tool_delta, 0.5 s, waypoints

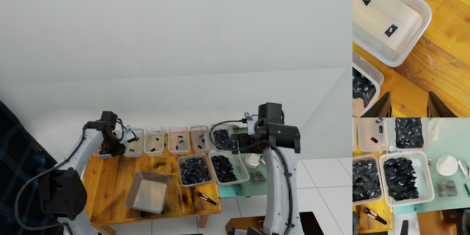R 243 573 378, 0 88 48, 100 0 1, 98. L -295 744 478, 6 97 24, 60 16 -78, 33. Camera 887, -2 74 68, 100 3 0

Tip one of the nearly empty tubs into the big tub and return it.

L525496545490490556498
